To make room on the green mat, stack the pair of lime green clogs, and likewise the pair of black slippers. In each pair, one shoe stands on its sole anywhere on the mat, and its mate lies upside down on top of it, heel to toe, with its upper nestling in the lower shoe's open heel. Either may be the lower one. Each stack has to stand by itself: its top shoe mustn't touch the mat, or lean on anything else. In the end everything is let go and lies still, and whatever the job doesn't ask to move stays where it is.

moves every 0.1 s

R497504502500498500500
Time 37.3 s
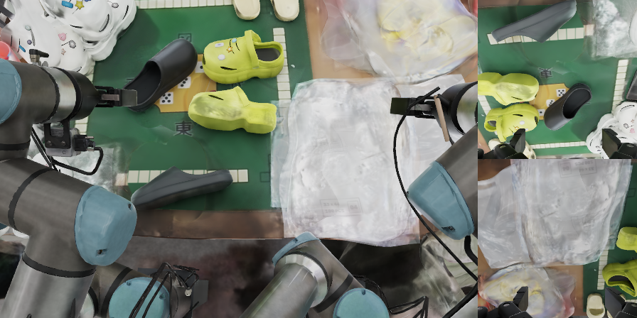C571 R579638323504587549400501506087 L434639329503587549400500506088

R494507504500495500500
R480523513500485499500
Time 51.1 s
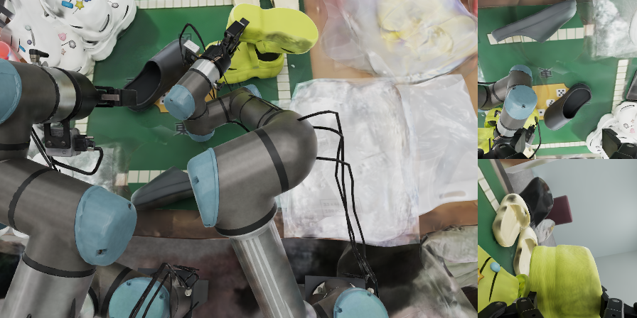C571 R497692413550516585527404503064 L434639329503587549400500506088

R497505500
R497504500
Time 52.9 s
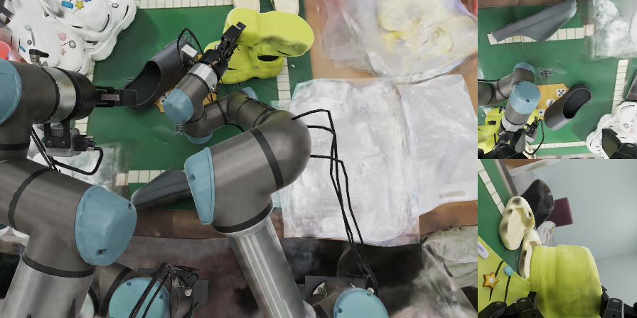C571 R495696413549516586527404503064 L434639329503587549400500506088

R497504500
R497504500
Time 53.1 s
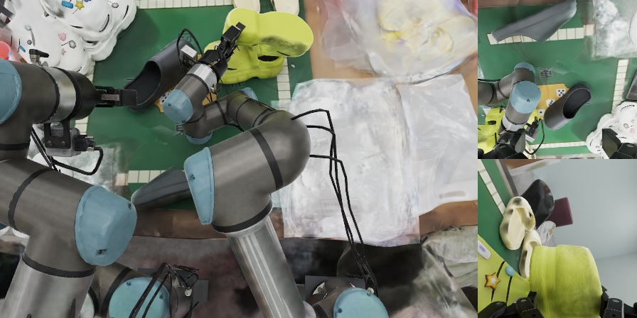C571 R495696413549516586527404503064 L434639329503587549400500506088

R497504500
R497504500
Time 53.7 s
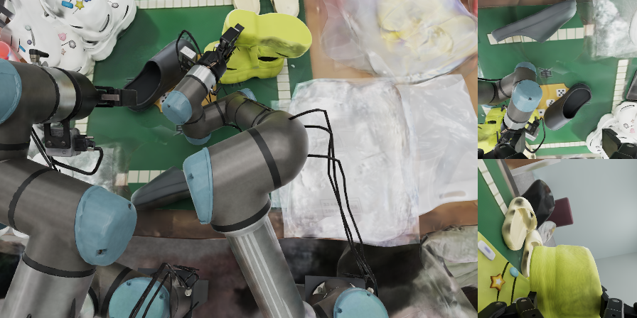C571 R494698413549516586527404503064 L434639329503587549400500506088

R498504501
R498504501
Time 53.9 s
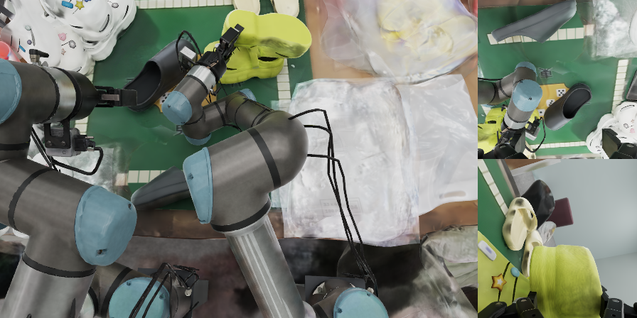C571 R494698413549516586527404503064 L434639329503587549400500506088

R498504500
R499504500
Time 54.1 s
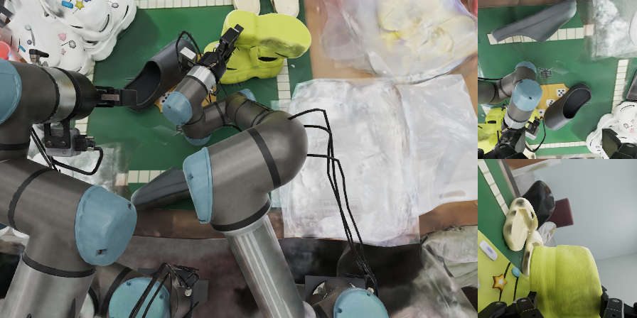C571 R493698413548516586527404503064 L434639329503587549400500506088

R499504500
R499505500
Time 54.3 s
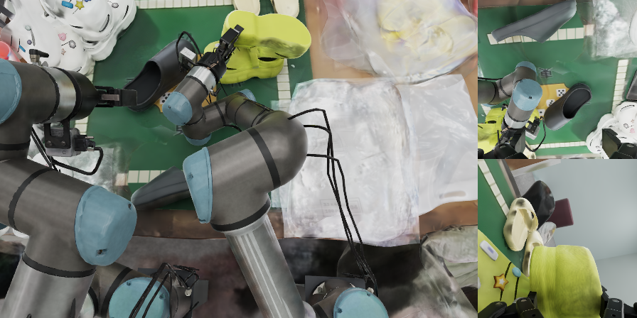C571 R493699413548516586527404503064 L434639329503587549400500506088

R499505500
R499505500
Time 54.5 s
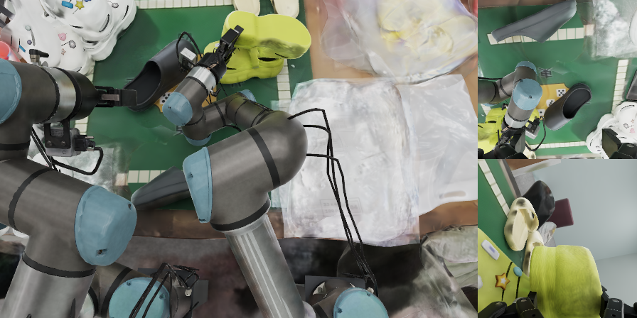C571 R493699413548516586527404503064 L434639329503587549400500506088

R499505500
R499505500
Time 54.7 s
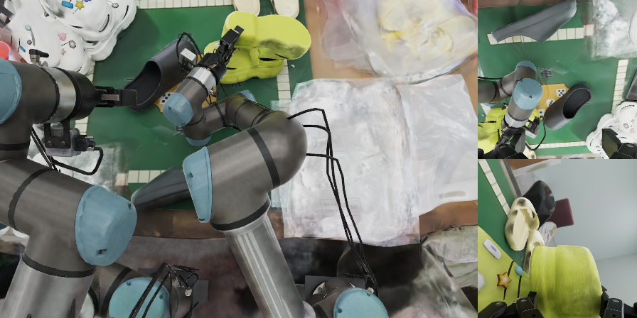C571 R493700413548516586526404503064 L434639329503587549400500506088

R499505500
R499505500
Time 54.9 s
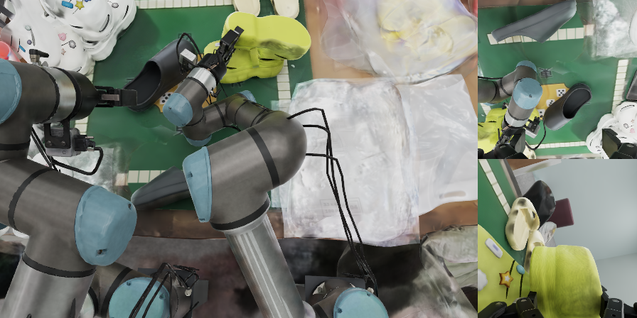C571 R493700413548516586527404503064 L434639329503587549400500506088

R499505500
R500500500
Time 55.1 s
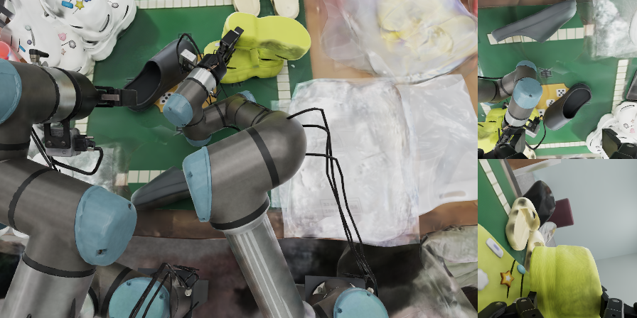C571 R493700413548516586527404502064 L434639329503587549400500506088

hold
hold
hold
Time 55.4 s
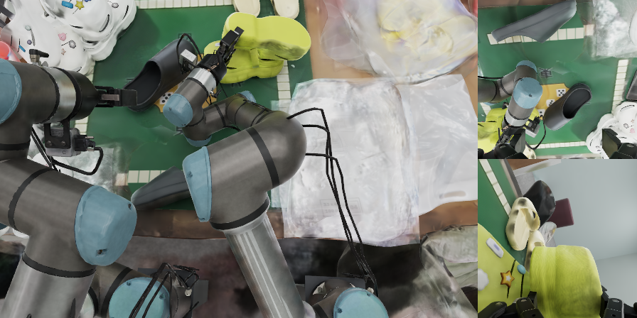C571 R494700413548516586527404503064 L434639329503587549400500506088

R500499499500500500523
R499498499500500500523
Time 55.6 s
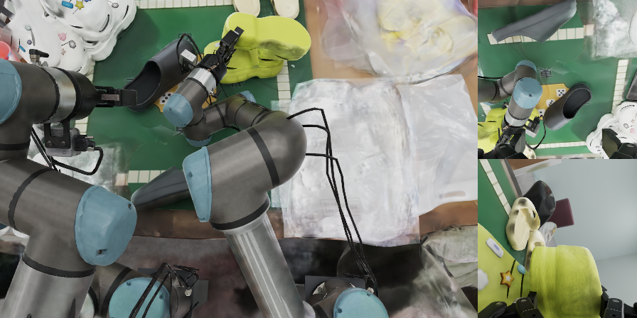C571 R494700413548516586526404503064 L434639329503587549400500506088

R499498498500500500523
R498498498500500500523
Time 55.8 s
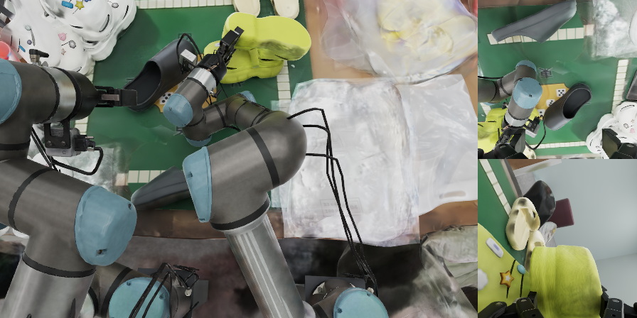C571 R493700413548516586526404503071 L434639329503587549400500506088

R498498498500500500523
R499499498500500500510
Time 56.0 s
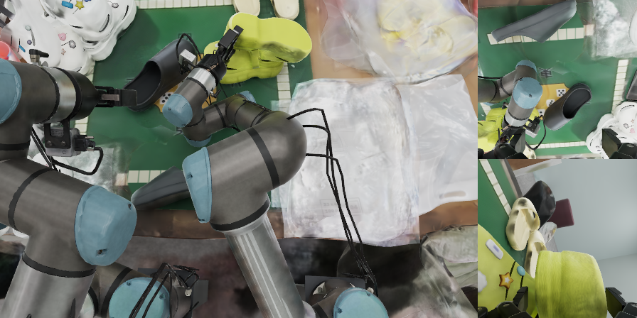C571 R493700413548516586526404503087 L434639329503587549400500506088

hold
hold
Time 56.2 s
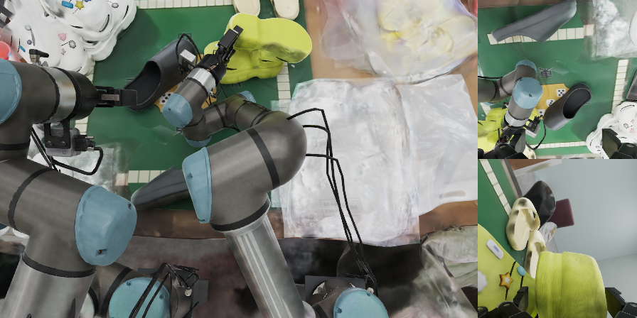C571 R493700413548516586526404503087 L434639329503587549400500506088

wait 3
R498499497
R496498493
R489495482
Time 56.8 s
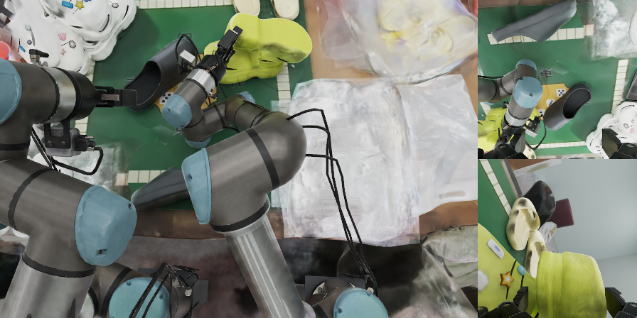C571 R493700412548516586526404503087 L434639329503587549400500506088

R484492472
R482484469499499499500
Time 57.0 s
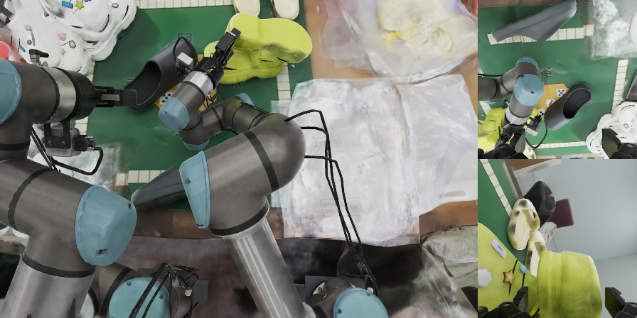C571 R491699409548516586526404503087 L434639329503587549400500506088

R482477468497498498500
R486466470487492495500
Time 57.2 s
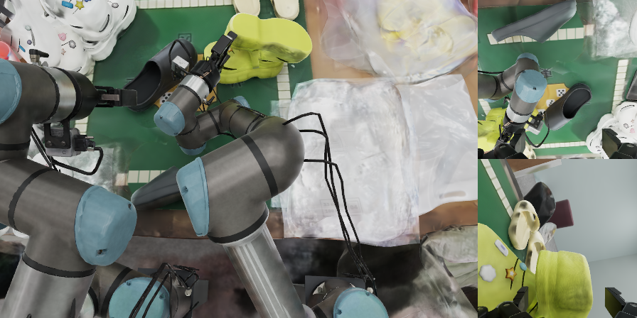C571 R489696405548516586526403504087 L434639329503587549400500506088

R491457472478486491500
R495454463466477489500
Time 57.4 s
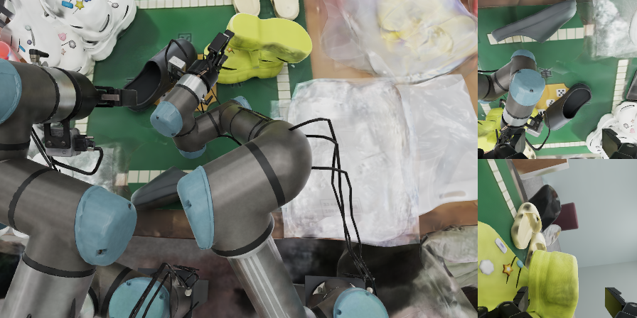C571 R487691402544521587522403512087 L434639329503587549400500506088

R499453452456470487500
R503465436449465489500 L500507506499502501460
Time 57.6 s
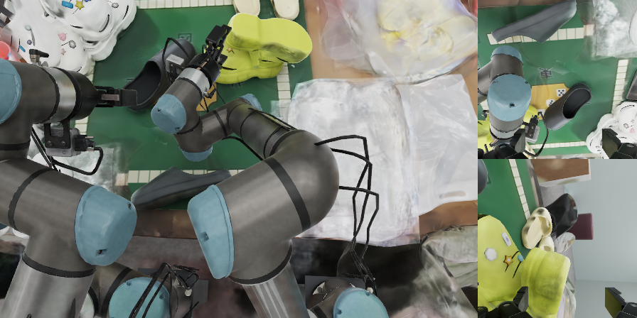C571 R487684397535534587514406531087 L434639329503587549400500506088

R504476421445462492500 L499514512497504501460
R505489409443461498500 L498533529493509503460
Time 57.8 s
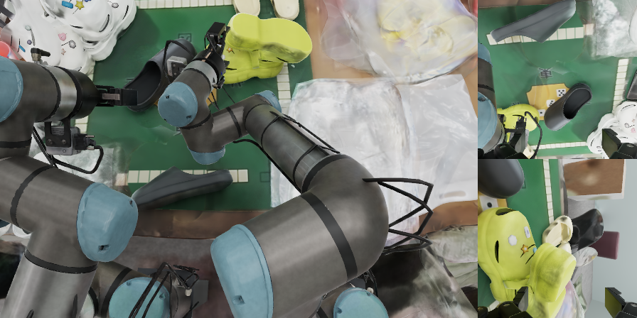C571 R487680389524552582504415553087 L434640330504588548400500507082

R506498402443461503500 L497551543490513504490
R506503398444462510472 L496566556487517505461
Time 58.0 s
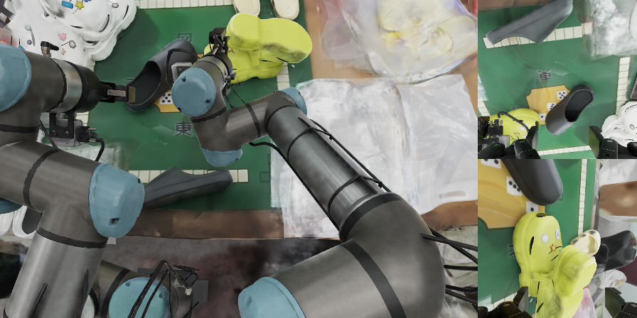C571 R488680378512571570493430571087 L434645335504590544401499512055

R505504397445464516472 L496577565485520506475
R504510397447468523472 L495583570484522507488
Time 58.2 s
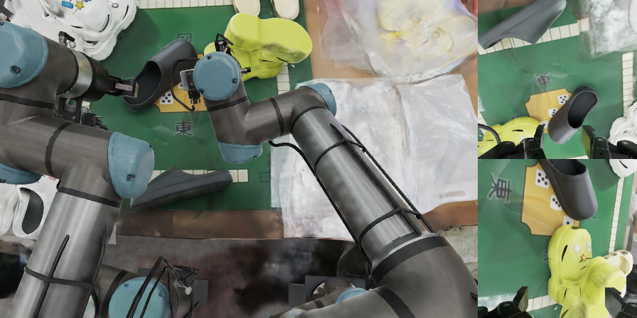C571 R489681366499585552484449584083 L433654342505592538402497520044

R503516397449471528490 L495586573483523507489
R502527399452476535480 L494587574483524507500
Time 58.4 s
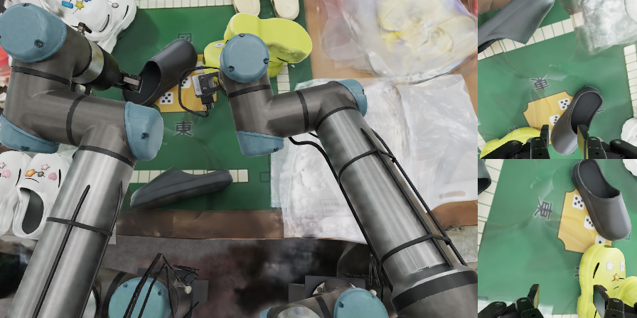C571 R489683354484594531477466591062 L433664351506595531405496530037

R502537401455480539495 L494588575483524507500
R501546404460486541500 L494589575483524507500
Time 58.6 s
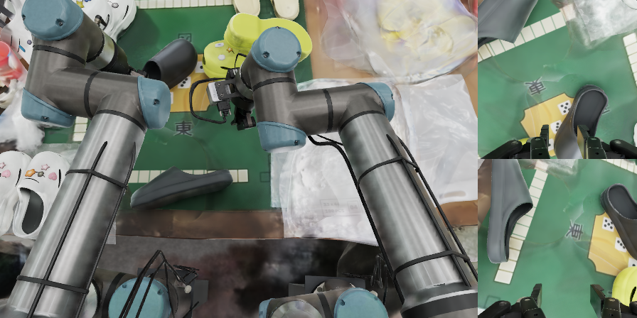C571 R490688342468594509472482594059 L432675360505597523408496540037

R501550408465491541500 L494590575483524507500
R497555420473496534500 L494597574484523507500
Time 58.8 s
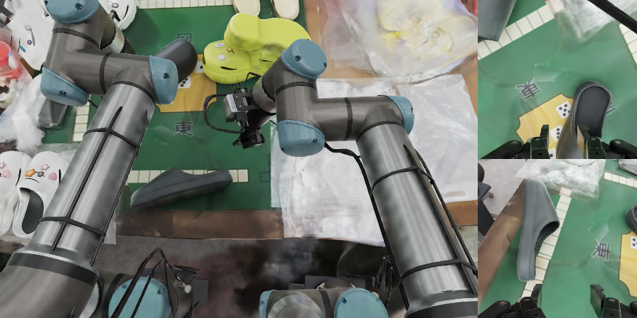C571 R490694330453588493470492595059 L431685369504599516413496549037

R493558431480499528500 L494604573484523506500
R488554448487500519500 L495599561486519505500
